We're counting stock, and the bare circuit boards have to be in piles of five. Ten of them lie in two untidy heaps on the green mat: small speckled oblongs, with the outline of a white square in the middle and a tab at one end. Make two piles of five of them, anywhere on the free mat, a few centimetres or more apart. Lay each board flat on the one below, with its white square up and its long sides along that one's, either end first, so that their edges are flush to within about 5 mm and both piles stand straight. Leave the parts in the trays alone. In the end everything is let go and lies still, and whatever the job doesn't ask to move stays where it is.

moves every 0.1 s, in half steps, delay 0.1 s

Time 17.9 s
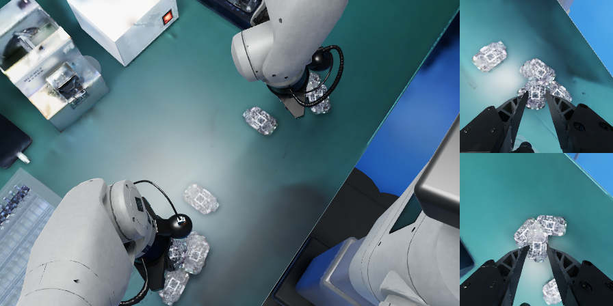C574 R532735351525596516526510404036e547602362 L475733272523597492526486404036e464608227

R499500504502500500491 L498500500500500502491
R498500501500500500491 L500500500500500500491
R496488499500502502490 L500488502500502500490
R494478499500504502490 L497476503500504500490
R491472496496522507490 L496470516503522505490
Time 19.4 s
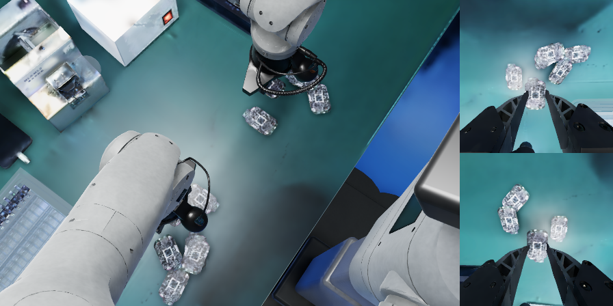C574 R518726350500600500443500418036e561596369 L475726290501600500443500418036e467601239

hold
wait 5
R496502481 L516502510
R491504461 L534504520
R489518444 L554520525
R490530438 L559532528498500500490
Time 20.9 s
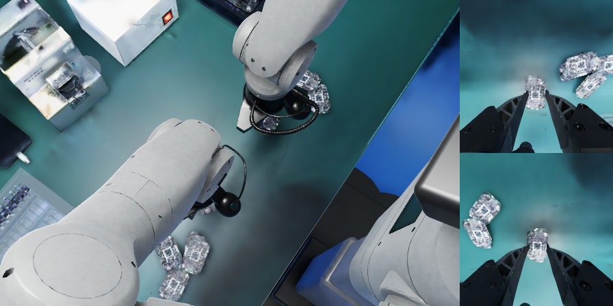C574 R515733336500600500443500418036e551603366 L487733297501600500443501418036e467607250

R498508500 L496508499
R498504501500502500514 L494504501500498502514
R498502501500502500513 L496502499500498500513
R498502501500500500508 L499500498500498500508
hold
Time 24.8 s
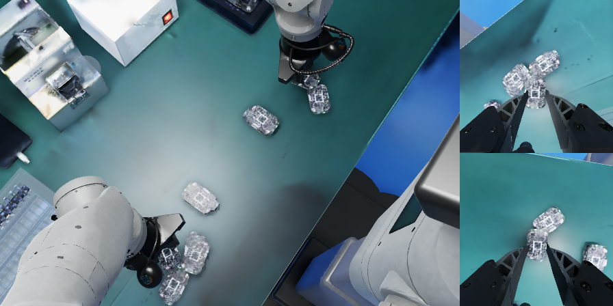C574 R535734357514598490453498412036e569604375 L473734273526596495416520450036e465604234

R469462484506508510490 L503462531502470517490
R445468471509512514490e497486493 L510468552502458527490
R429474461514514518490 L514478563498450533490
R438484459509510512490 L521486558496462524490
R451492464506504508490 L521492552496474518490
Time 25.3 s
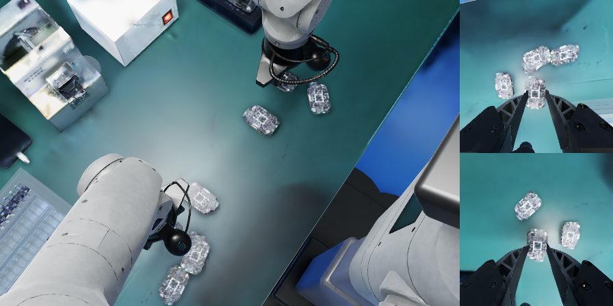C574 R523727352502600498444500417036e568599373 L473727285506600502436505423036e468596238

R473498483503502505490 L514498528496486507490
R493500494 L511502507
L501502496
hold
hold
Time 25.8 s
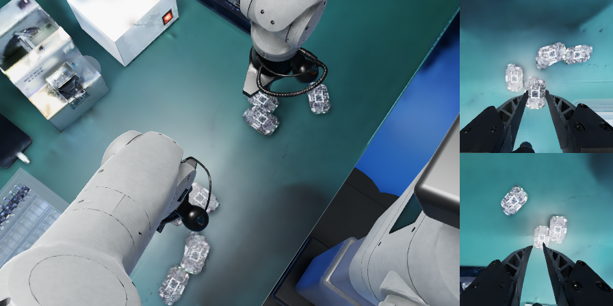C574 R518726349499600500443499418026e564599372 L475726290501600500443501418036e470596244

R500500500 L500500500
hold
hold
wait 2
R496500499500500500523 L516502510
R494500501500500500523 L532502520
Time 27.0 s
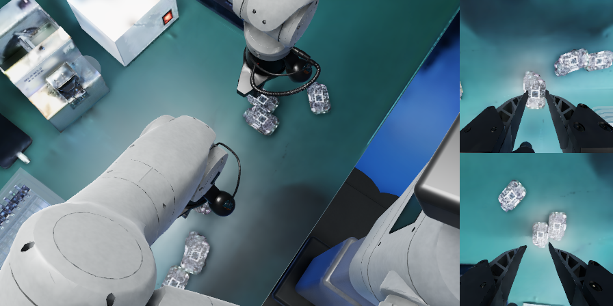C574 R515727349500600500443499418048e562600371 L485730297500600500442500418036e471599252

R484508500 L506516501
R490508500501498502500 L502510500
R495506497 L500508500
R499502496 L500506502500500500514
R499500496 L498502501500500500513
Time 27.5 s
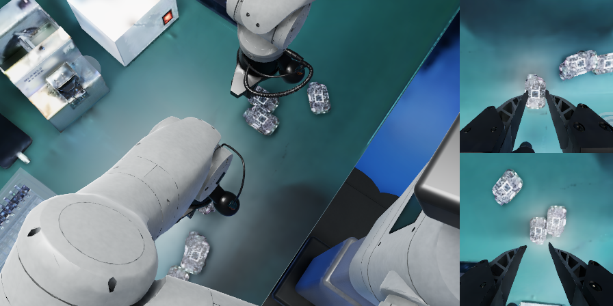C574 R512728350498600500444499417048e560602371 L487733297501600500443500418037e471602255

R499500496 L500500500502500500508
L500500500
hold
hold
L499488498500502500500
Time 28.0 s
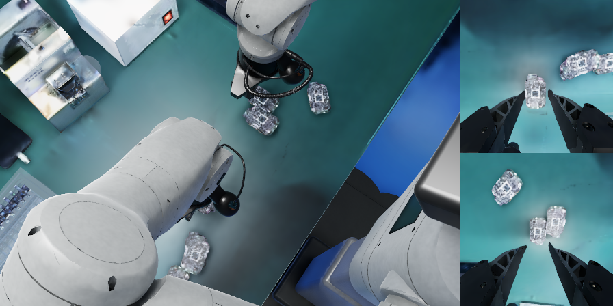C574 R512729349498600500444499417048e560602371 L487733297500600500443501418047e471601254

L499476496500506502500
L497472485500524502500
L498472473498542501500
L495478462498556501500
L496482458498566501500
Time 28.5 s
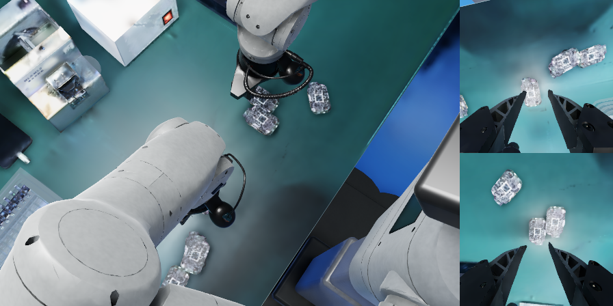C574 R512729349498600500444499417048e560602371 L487728293500600499425499434047e472596252

L495488450497578503500
L495490450497586503500e497484469
L497494444495588503500e495490462
L499496442497588503500
L502502447500566502500
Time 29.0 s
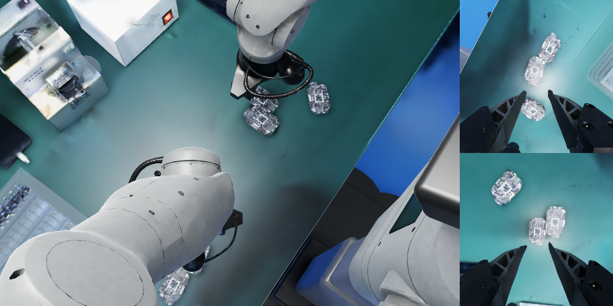C574 R512729349498600500444499417048e560602371 L485725280495600498400495507047e472591246

L500506455500546502500
L499506477500522502500
L502502492
hold
hold
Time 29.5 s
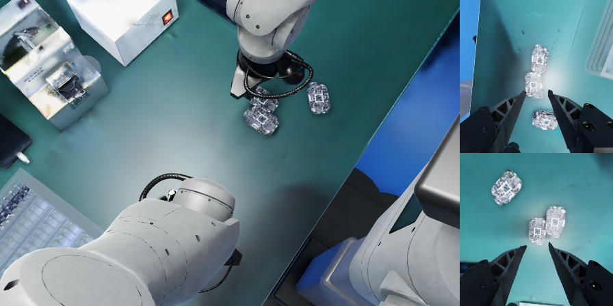C574 R512729349498600500444499417048e560602371 L485726273493600499406494534047e473590243

R500516500 L502516499500500492500
R498532500499500498500 L503530497501500486500
R499534504 L497534495502498492500
R499530506 L499532496
R499522504 L501524496
R501516502 L500518498
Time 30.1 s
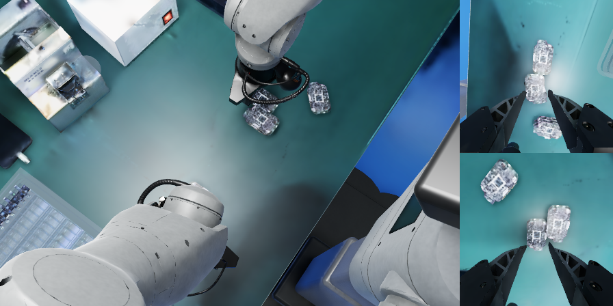C574 R512735349499600499445499417048e557606371 L485732273499600500406499534047e470594244

R499510504 L500512500
R499508504e486494490 L500508500
R499504506502500500479e488492491 L500504502500500498479
R502500509502500499479 L498502501500500498479
R503500507502502499488 L498500501500500500489
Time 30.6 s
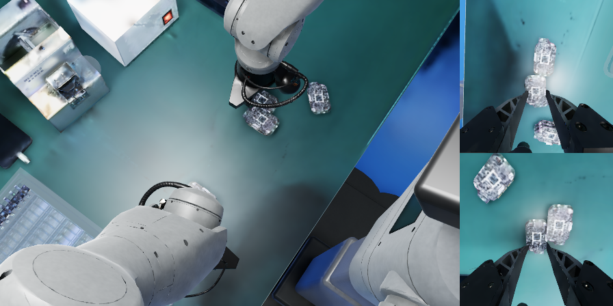C574 R512737348499600499445499416036e554607369 L486735273500600500406500534036e470596245

R501500506502502500492 L498500500500500500491
R501500504500500500492 L498500500500500500491
R501500504500500500491 L498500500500500500491
R499496504 L498488501500498500490
R500492502 L498476501500494500490
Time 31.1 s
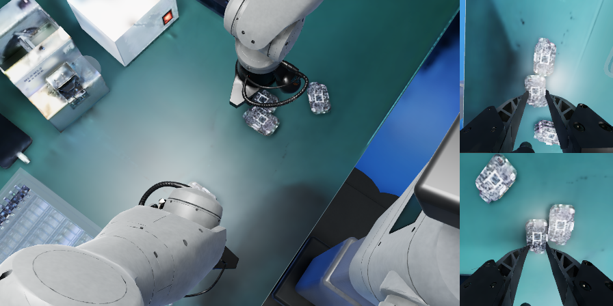C574 R512737349499600500445499416036e554606369 L485734273500600500406500534036e470596244

R502488500 L495470511500474500490
R502486499 L493470519500458500490
R502482499 L487476530502444500490
R502478499 L482480535502432500490
R504474499499502498490 L481486539502420500490
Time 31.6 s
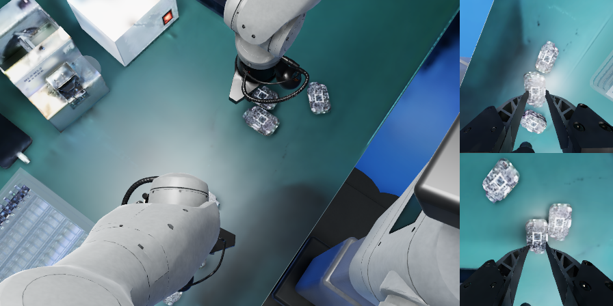C574 R512734350499600500445500417036e556604369 L483728276500600499400500498036e470594240

R506474501 L482490541502412499490e487522485
R507474506 L480492542500412498490e486526489
R511474507500502500490 L479494546500412498490
R511480507 L482498543502432499490
R509488504 L483500535500452500490
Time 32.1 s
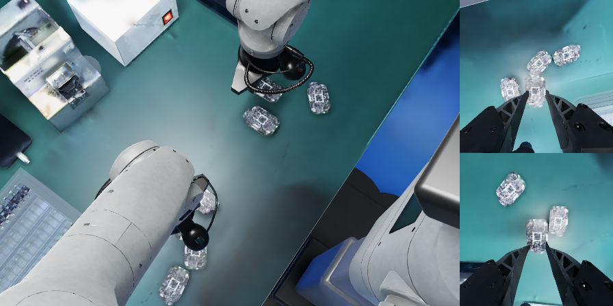C574 R513727351500600500443500418036e560600370 L477726286500600500431500428036e468598238

R508494502 L493500519500476500490
R506498499 L500500508e497508497
R502500499 L504500501
L506500501
L504500501
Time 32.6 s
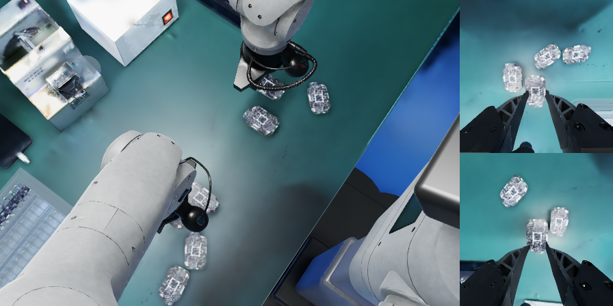C574 R514726352500600500443500418036e561599370 L475726290500600500443500418036e467600240

L504500501
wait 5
R496502481500502500490 L516500510
R493502461500504500490 L532498522
R489510442498504500490 L546506531
R486518437498506500490 L549512534
R491522453 L540520524
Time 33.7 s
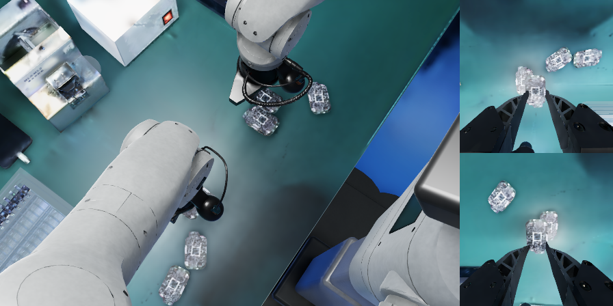C574 R512727344500600500440500420036e557600368 L482726295500600501444501417036e468601244

R495522470 L523522516
R497520487 L508520508
R497516493 L503516505
R497510497 L500510502
R496506499 L498508501e508494516
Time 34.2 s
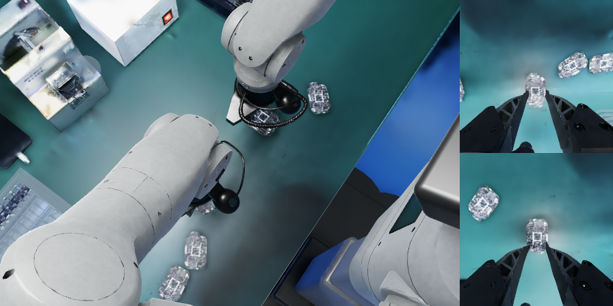C574 R512732338501600499439500421036e552604367 L487730297501600500443500418036e468604249

R496504501502502500514 L496504501500500500514e508492516
R496502501502502500513 L495502503500500502513
R498500500500500500509 L496500501500500502508
L498500501
L496500501
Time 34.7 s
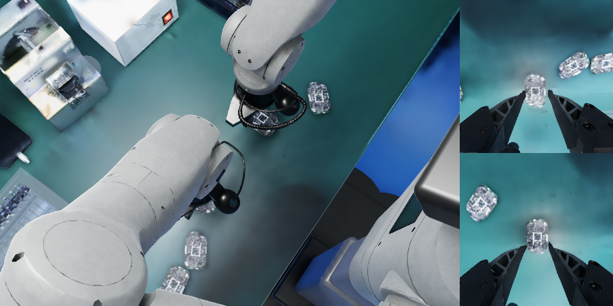C574 R512733338501600500439500421047e552604367 L487731297501600500443500418047e469603251

L496500501
R500488502 L496488499
R503476503500502502500 L497474497500504500500
R527472506500514500500 L499472479498524500500
R549474512500524500500 L496474464498542500500
R574482519502542500500 L497486450498558500500
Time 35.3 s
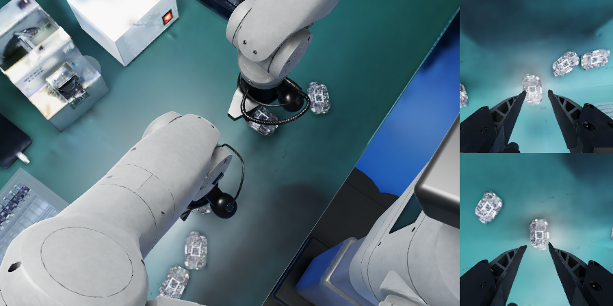C574 R514729339499600500434500425047e557601369 L486727294501600499433499426047e470599249

R589490523502558499500 L496492446498568501500
R605498525501566496500 L497500436495578503500
R612502529502572499500 L496504431495586503500e493496461
R592508520500552498500 L498510438496566501500e488506462
R566512509499530498500e566520518 L504516450498542500500
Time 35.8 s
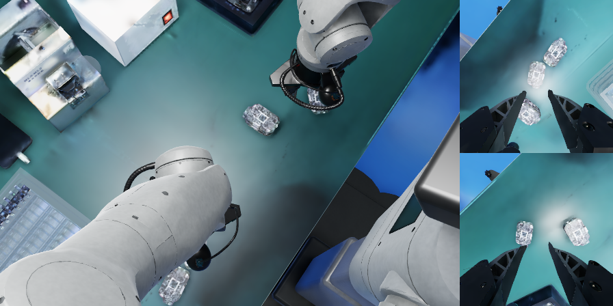C574 R537727347500600503404501471047e577600376 L485727280496600496401496486047e470595243

R532508505500514498500e537516511 L503512472498522500500
R513504497 L505504489
R503500497
hold
hold
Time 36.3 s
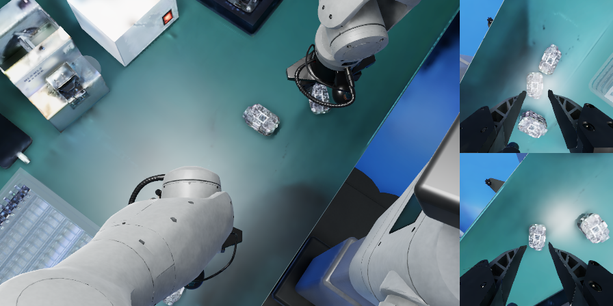C574 R543729348501600503402502480047e584603378 L485728275496600496400496500047e469596240

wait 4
R500516498496500499500 L500516498503500495500
R500530498492502498500 L499530496505500489500
R500534502494502499500 L497534493502498492500
R498530501 L497530497
R498522500 L499522498
R498516501 L499516498
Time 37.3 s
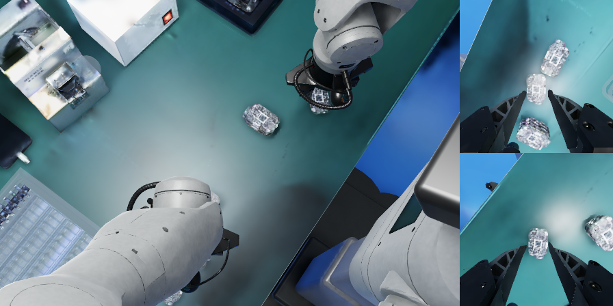C574 R543735347502600499402502481047e582607379 L485734275501600498400501500047e467601239

R498510501 L499512498
R498508501 L498508500
R495504503500500500479 L496504499500500500479
R495502503500500500479 L496502501500500500479
R498500501500500500488 L498502500500498500489
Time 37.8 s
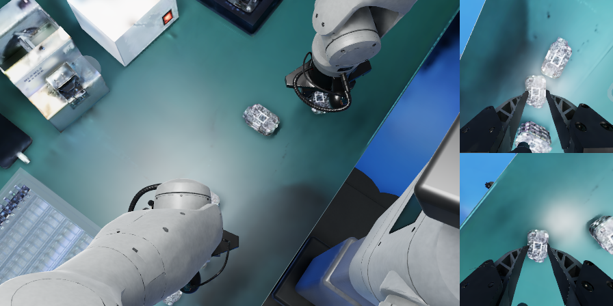C574 R543737347503600499402502481037e581609379 L486736274502600498400502500037e466602240

R498500501500500500491 L498502500502498500491
R498500501500500500491 L498500500500500500491
R498500501500500500491 L498500500500500500491
R498488501 L498488501500496500490
R498478501 L496476501
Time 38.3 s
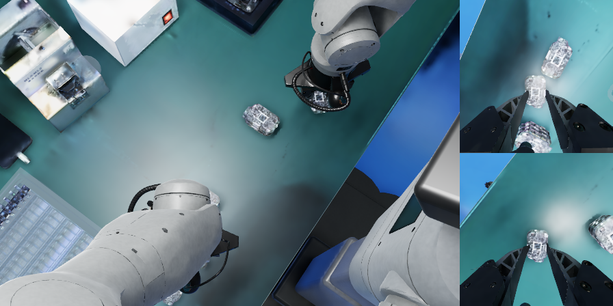C574 R543737348503600499402502480036e580608379 L485736274502600498400502499036e466602239

R482468500500484500490 L491466512502476500490
R469464499500470500490 L489462522502456500490
R448468504501452504490 L482464533501442502490
R435474507501442504490e464480487 L476470540501432502490
R422478508501432504490e454486485 L468474548503422503490
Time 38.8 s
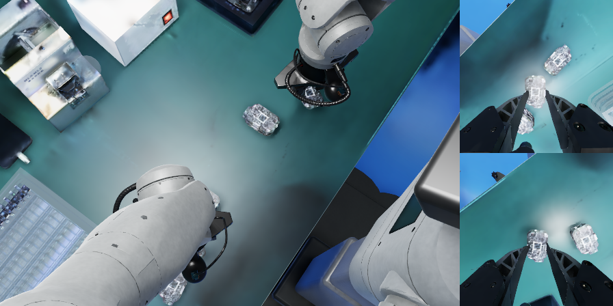C574 R536729347502600499411502455036e577602377 L483729278502600498407501464036e467599236

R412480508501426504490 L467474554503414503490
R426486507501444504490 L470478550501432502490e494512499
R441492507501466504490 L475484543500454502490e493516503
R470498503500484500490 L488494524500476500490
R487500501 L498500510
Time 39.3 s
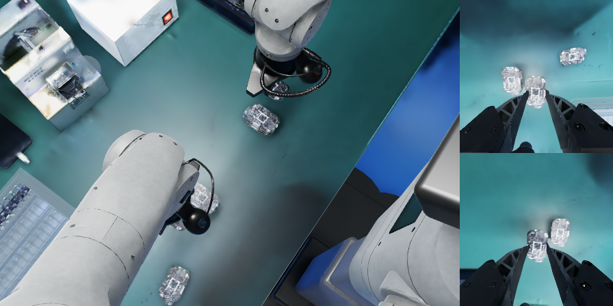C574 R519726349500600500442500418036e566600373 L476724289500600500442500419033e467600236

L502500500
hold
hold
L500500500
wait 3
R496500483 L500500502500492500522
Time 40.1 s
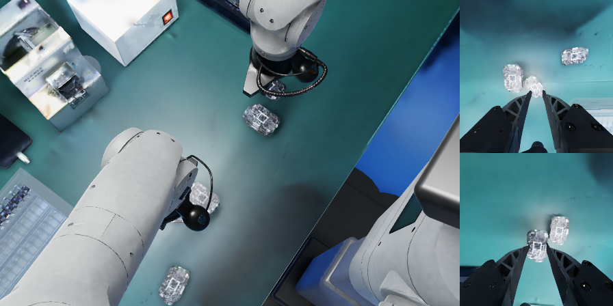C574 R518726349500600500443500418036e564600372 L476724290500600499443500418026e466600237

R492498463 L497502503500486500522
R490504446 L495504505501474502512
R490512438 L497504505501464502500
R495518452 L499506504501456502500
R499520469 L497508503501450502500
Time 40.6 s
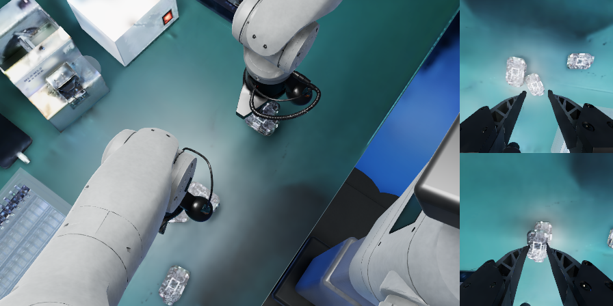C574 R515727339500600500443500418036e558601370 L475724291498600500464500407047e466602237

R503518488 L500510500500454502500
R501516496 L500510500500460502500
R500512500 L502508499500472500500
R500508502 L500508498500480500500
R500504502502500500514 L500504500500490500500
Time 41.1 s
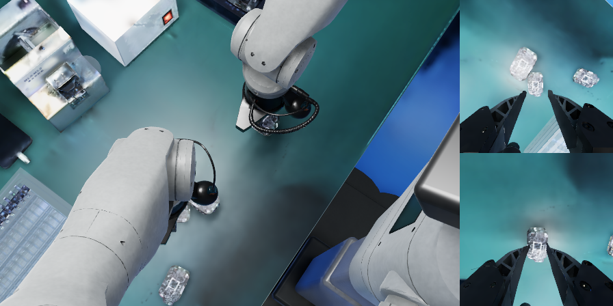C574 R515731335500600499443500418036e555604369 L474726291496600500500500400047e465605236

R501502502502500500513 L502502500
R501502502500500500509
R504500501
hold
hold
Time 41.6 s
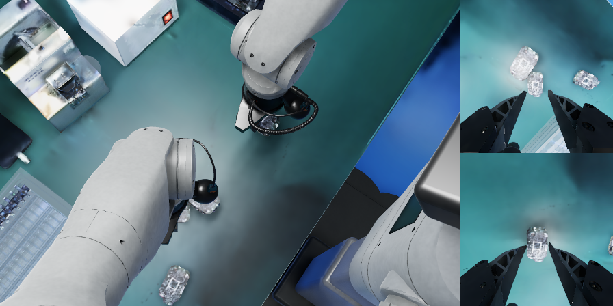C574 R515731335500600500443500418048e555604369 L474726291496600500501500400047e465605236

R501488502
R501476504
R513464515500504500500
R523456526 Le504488509
R538458546500508500500 Le505486512
